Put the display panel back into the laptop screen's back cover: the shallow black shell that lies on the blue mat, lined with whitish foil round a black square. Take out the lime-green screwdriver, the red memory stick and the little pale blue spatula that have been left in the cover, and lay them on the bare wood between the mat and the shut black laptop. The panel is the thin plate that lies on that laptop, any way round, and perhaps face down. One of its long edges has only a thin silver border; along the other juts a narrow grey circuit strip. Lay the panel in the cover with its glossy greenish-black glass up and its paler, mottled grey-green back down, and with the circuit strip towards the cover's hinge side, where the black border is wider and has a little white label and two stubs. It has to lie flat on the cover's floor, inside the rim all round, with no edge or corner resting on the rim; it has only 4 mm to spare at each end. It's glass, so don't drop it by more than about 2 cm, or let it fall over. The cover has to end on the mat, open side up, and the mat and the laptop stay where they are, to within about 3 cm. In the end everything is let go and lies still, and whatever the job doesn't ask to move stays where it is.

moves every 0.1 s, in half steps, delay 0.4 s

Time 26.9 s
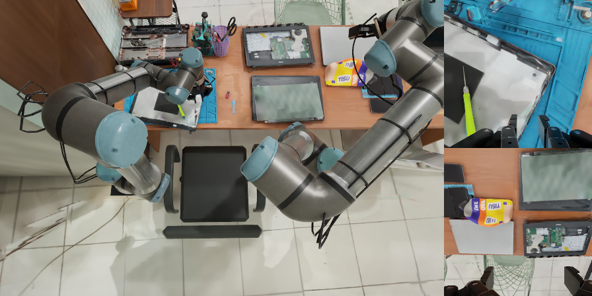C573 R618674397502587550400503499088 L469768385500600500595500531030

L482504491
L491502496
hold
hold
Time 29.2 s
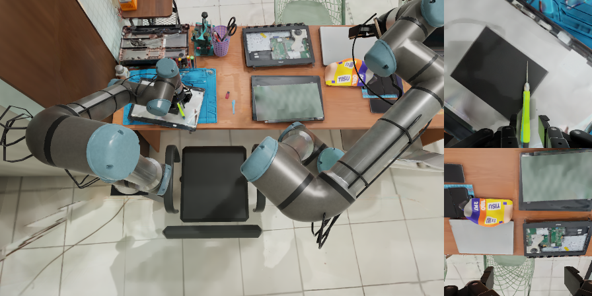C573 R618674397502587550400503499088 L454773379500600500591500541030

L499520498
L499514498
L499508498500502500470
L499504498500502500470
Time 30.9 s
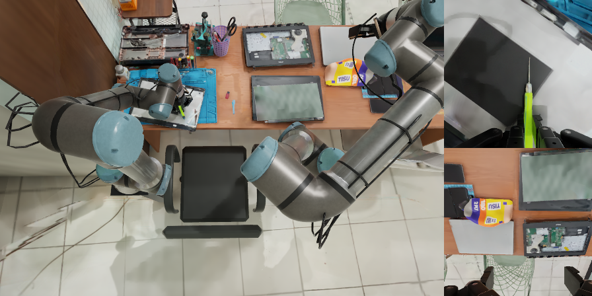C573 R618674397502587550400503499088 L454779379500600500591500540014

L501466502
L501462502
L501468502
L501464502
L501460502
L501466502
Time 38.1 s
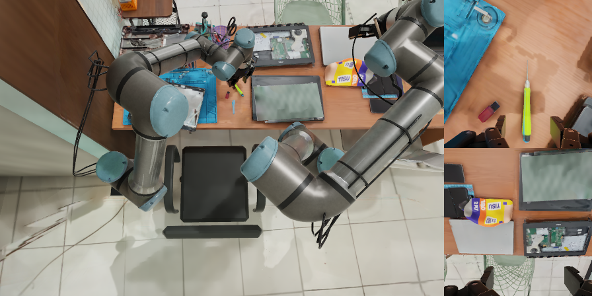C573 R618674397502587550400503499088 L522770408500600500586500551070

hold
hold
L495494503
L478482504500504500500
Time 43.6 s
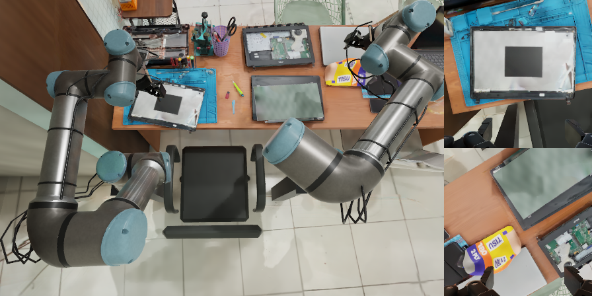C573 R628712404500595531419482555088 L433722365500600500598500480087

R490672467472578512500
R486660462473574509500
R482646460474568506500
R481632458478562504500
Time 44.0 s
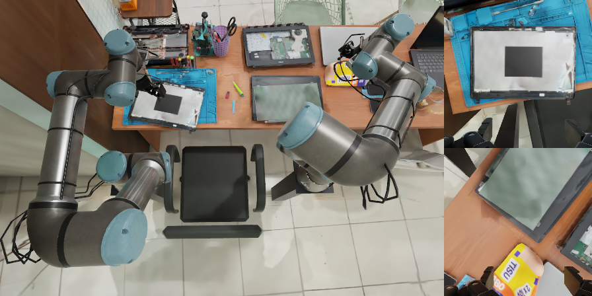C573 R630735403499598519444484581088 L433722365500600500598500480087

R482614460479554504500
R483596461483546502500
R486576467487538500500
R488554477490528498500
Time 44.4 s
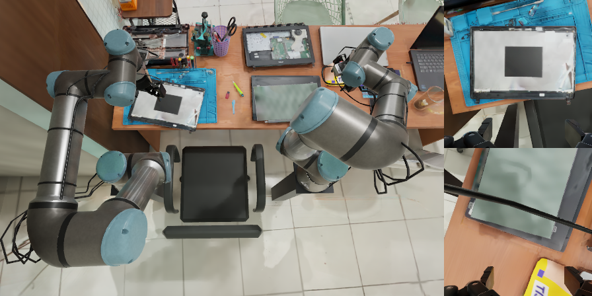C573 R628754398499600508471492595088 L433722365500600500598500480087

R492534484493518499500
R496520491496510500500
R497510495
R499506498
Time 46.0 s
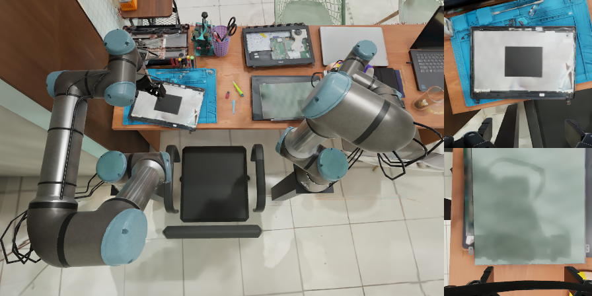C573 R626768393500600500494500600088 L433722365500600500598500480087

R521536503
R521536503
R521536503
R521536503
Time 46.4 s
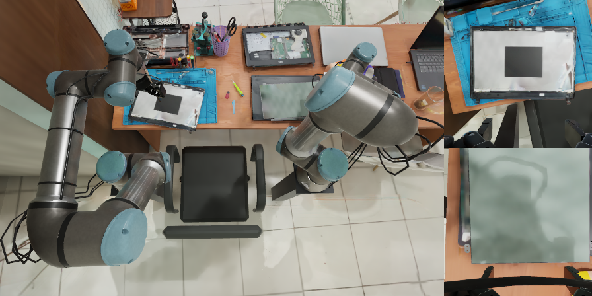C573 R628771393500600500494500600088 L433722365500600500598500480087

R516536501
R512534501
R506526499
R504518500
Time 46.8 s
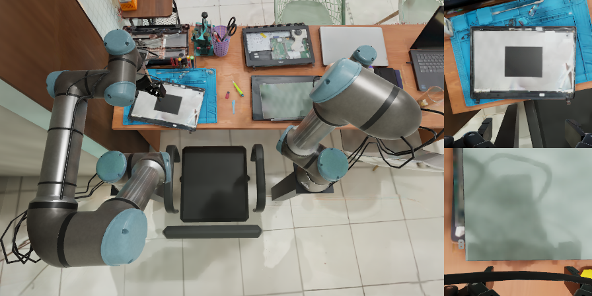C573 R630776394500600500494500600088 L433722365500600500598500480087

R493510499
R481506498
R472502498
R465500497
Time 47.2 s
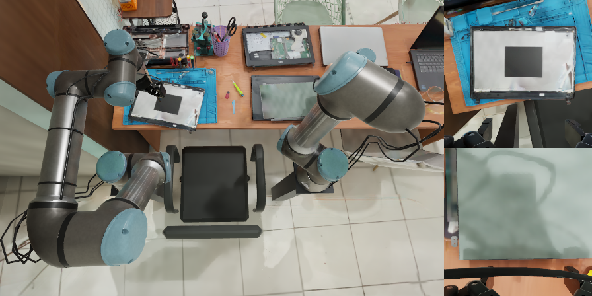C573 R632779394500600500494500600088 L433722365500600500598500480087

R462498496
R460498495
R460498495
R460498495
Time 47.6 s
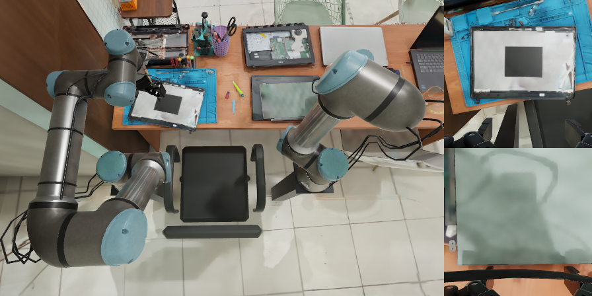C573 R629780394500600499494501600088 L433722365500600500598500480087

R458498496502502499500
R458500496
R458500496
R458500496
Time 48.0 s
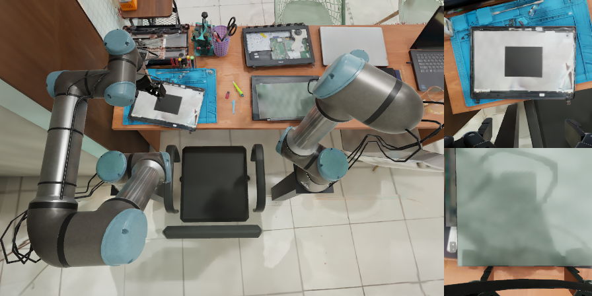C573 R625780393500600499494501600088 L433722365500600500598500480087

R460498495500502500500
R460498495
R458498496
R458498496500504500500
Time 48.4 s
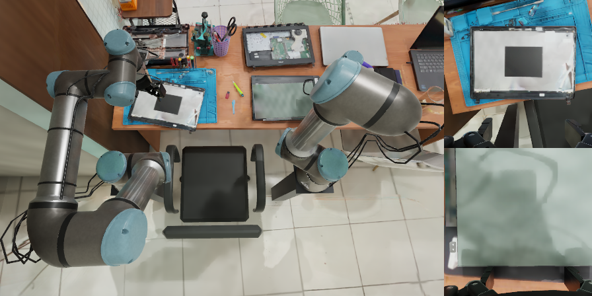C573 R620780393500600500495500600088 L433722365500600500598500480087

R467498496
R479500497
R487500497
R495500498
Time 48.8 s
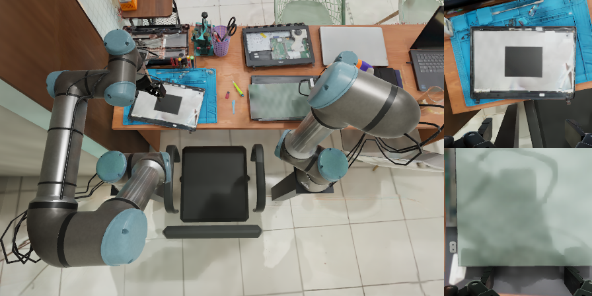C573 R615780392500600500495500600088 L433722365500600500598500480087

R500486500
R503474501
R503474501
R505466502
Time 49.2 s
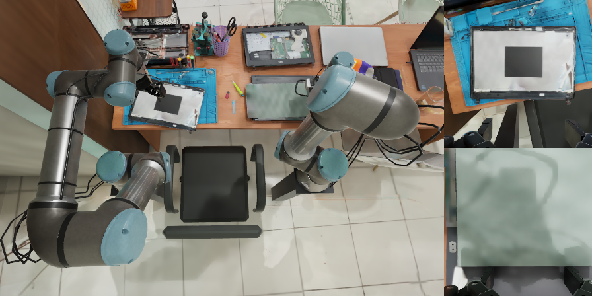C573 R612780392500600500496500600088 L433722365500600500598500480087

R505462502
R505470502
R504466503500500500460
R504462503500500500460
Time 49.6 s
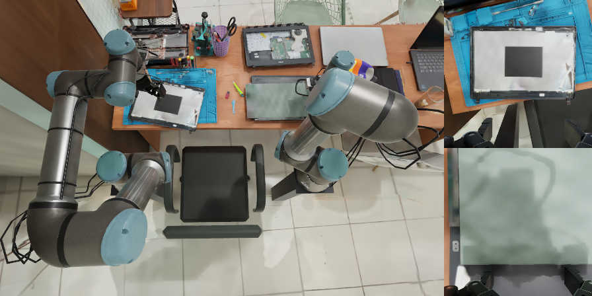C573 R612778392500600500497500600088 L433722365500600500598500480087

R503456501500500500460
R503452501
R503462501500500500460
R503472501500500500466
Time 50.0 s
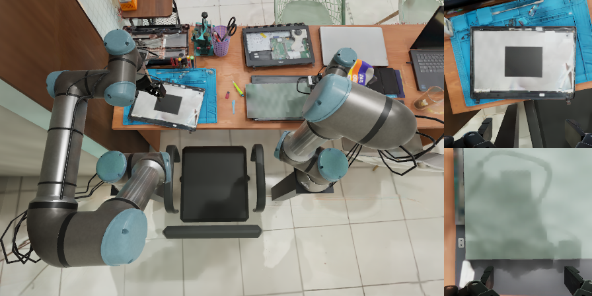C573 R613774392500600500497500600088 L433722365500600500598500480087

R501484502500500500481
R501490502500500500482
R501494502500500500487
R501496502
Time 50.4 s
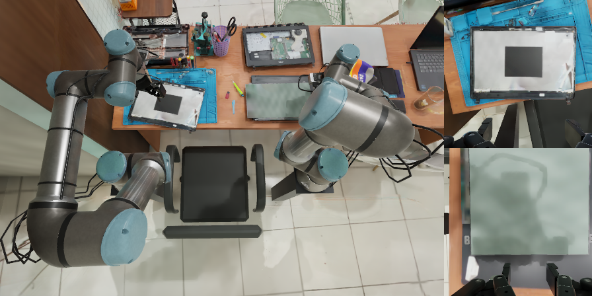C573 R613769392500600500497500600047 L433722365500600500598500480087

hold
hold
hold
hold
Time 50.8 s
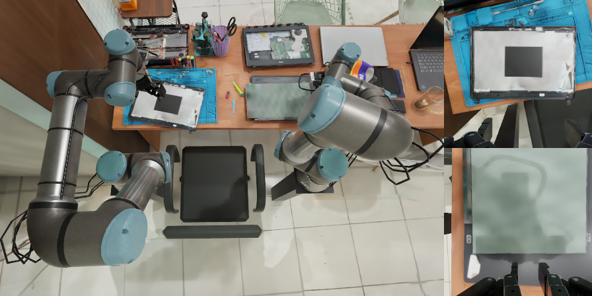C573 R613768392500600499497501600029 L433722365500600500598500480087

hold
R496502500500496500500
R486502503495490498500
R466502508485480496500
R444504512476466492500
R419504518465452488500
R394504521456438484500
R370504522451426478500
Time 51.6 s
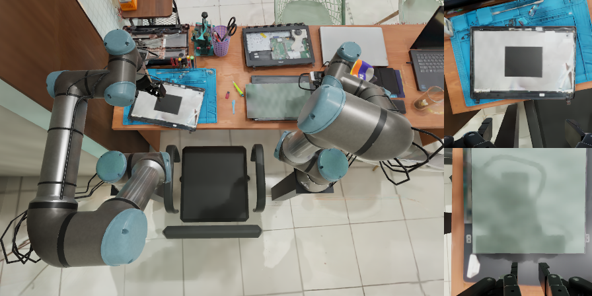C573 R612768392500600499494501600030 L433722365500600500598500480087

R348502522446414471500
R326500519444404463500
R309496516446396458500
R292494509447390452500
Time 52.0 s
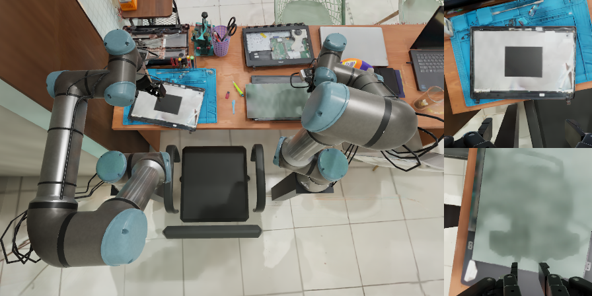C573 R602768394507599484475517595030 L433722365500600500598500480087

R280494502452388448500
R272494490457386445500
R269494481462390445500
R273496470469394446500
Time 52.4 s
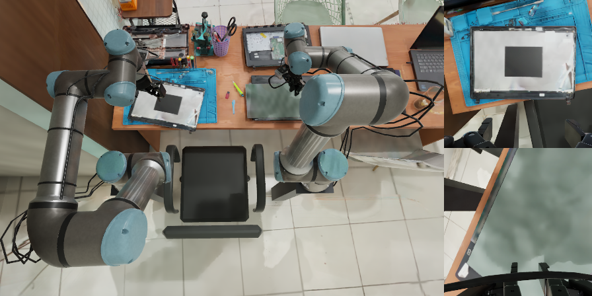C573 R581768397531590470445543572030 L433722365500600500598500480087

R287498463475402450500
R310500458480414456500
R341500458486430462500
R382502465491448473500
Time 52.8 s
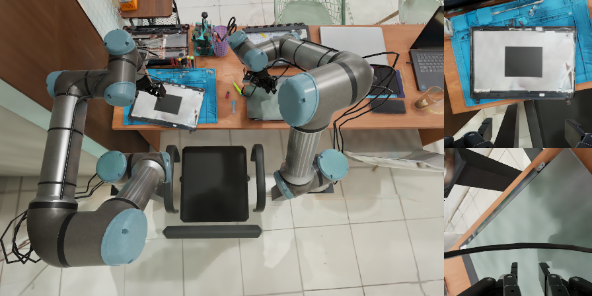C573 R554767396563575477433566532030 L433722365500600500598500480087

R423502476494466483500
R456502484497482490500
R478502491497490495500
R491502496
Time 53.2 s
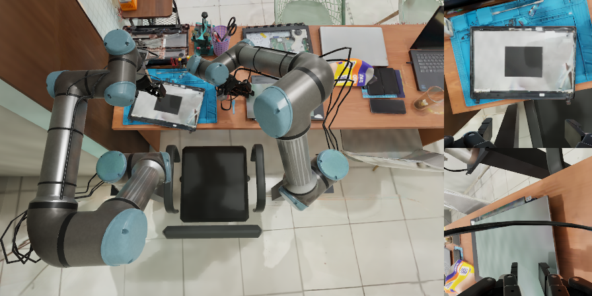C573 R532767392579561497439579504030 L433722365500600500598500480087

R496502497
hold
hold
hold
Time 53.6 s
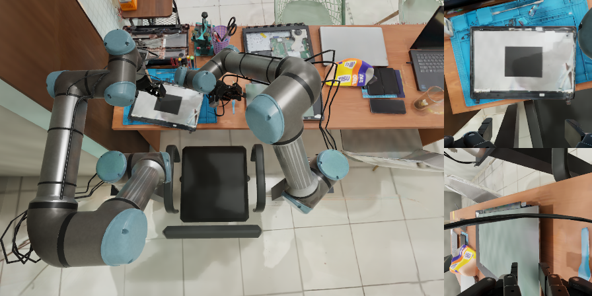C573 R527767390582558502442582499030 L433722365500600500598500480087

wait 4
R506500504501504502500
R525500510503512505500
R555500520504524512500
R589498527504538518500
R624498534509552527500
R656498536512566532500
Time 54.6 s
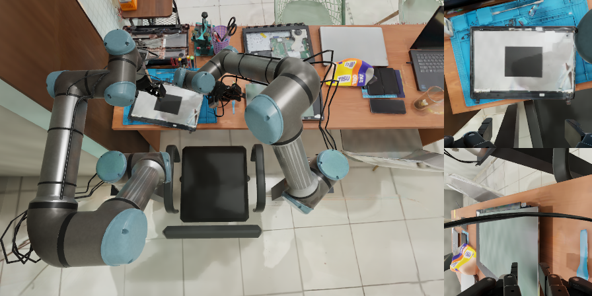C573 R527767390582557502443582498030 L433722365500600500598500480087

R682500534515578539500
R702500529522588545500
R714502521527594549500
R719504510534600550500
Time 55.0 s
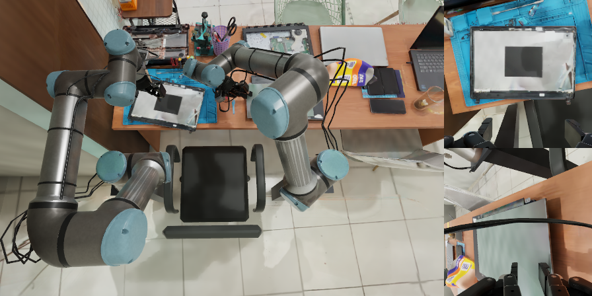C573 R538767393576564490437577510030 L433722365500600500598500480087

R718504499538602550500
R711504489544602548500
R703504482549600545500
R691504475552598541500
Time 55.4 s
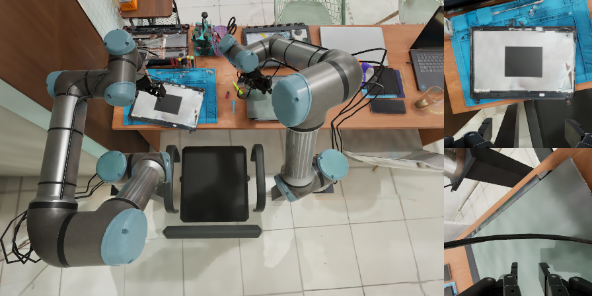C573 R563767397556578472433562541030 L433722365500600500598500480087

R675504471554592536500
R658502468553586530500
R641500468552578523500
R623498468546568517500
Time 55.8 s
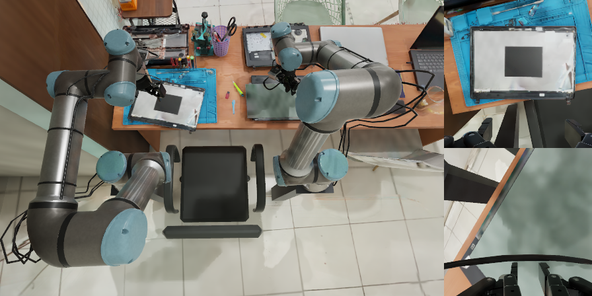C573 R589768396525592469448540576030 L433722365500600500598500480087

R602498472542558513500
R581498475535546507500
R558498482525534505500
R537498488517522503500
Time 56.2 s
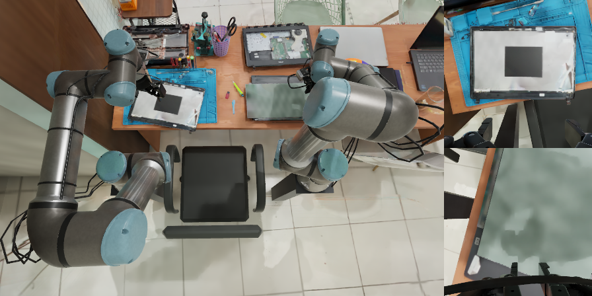C573 R608768392505599485476516596030 L433722365500600500598500480087

R519498493510512502500
R510498497505506502500
R504498498
hold
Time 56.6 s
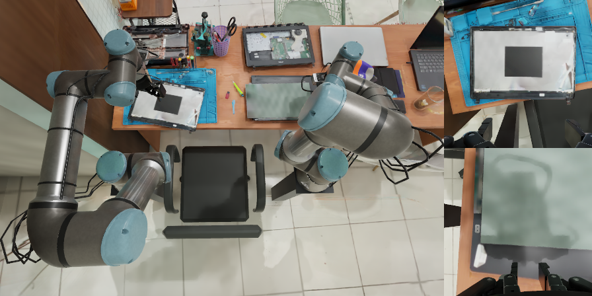C573 R617768389500600497494503600030 L433722365500600500598500480087

hold
hold
hold
hold
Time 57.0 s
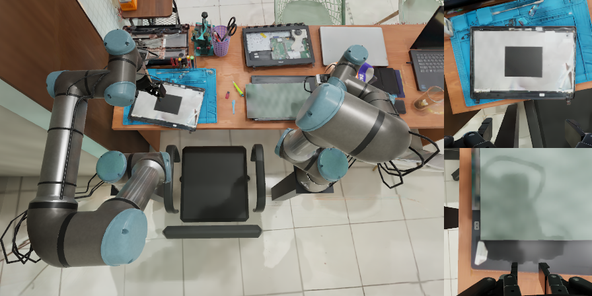C573 R618768389500600500496500600030 L433722365500600500598500480087

hold
R496502502497498499500
R487502504495492498500
R471502510487484497500
R452502515479472495500
R432502520471462492500
R410502527462450487500
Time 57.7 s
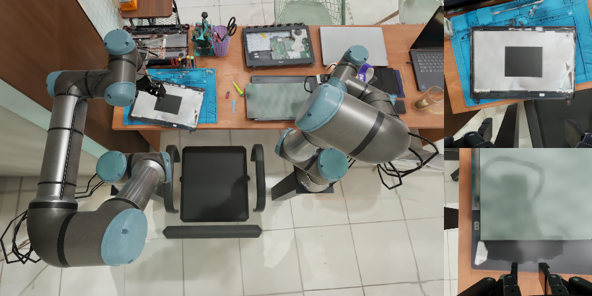C573 R618768389500600500496500600030 L433722365500600500598500480087

R390500530456438484500
R370500531451428478500
R351498532448418472500
R332496530447412466500
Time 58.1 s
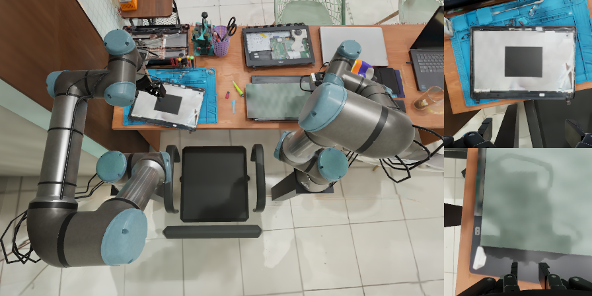C573 R611768391502600491484509598030 L433722365500600500598500480087

R315496527449406461500
R300494521452400457500
R288494514456398452500
R280494502462396450500
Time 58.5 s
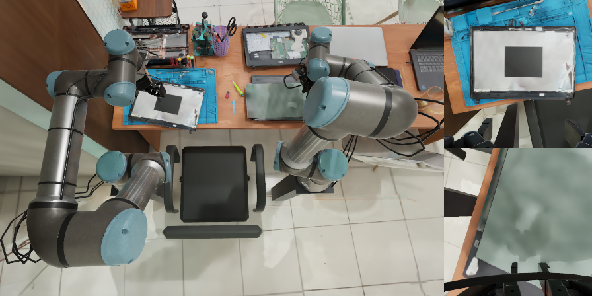C573 R596768395517595474457531585030 L433722365500600500598500480087

R276496490466398450500
R278498481472402449500
R286498470476408452500
R302500465482416455500
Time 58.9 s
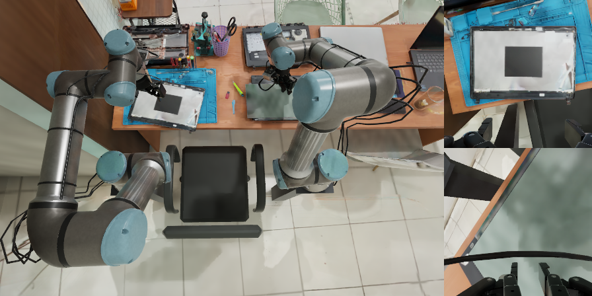C573 R572767397545583469436555553030 L433722365500600500598500480087

R324502460488426462500
R356502462491440469500
R393502468494456479500
R431502478496472487500
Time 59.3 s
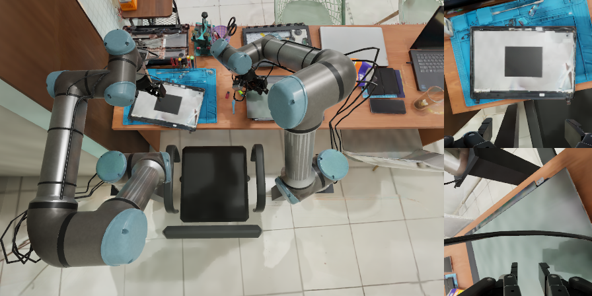C573 R546767395571568483434573519030 L433722365500600500598500480087

R461502488498484492500
R479502495500492496500
R490502498
R496502500
